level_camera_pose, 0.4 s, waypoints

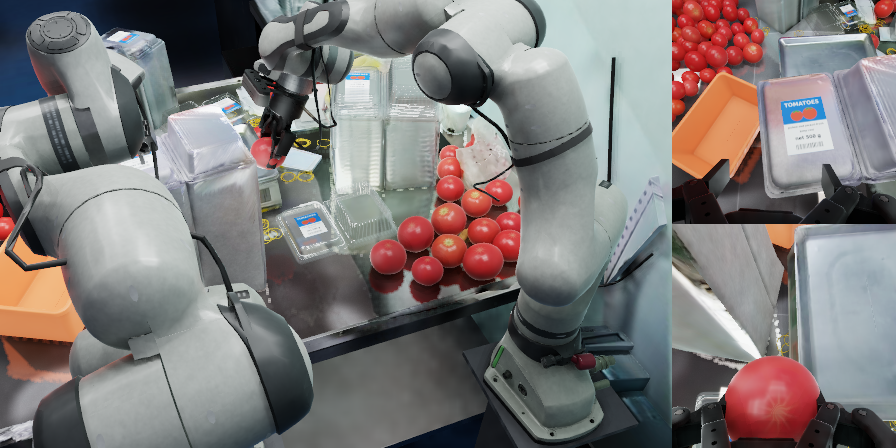R -160 827 1122, -40 89 -21, -37 6 93, 68. L -369 617 817, -15 87 46, 96 1 29, 88. Camera 1007, 0 68 74, 100 0 0
R460707530460589479463506593068 L408654454485587546596501529088

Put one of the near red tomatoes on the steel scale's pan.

R429709541443576467471518594028
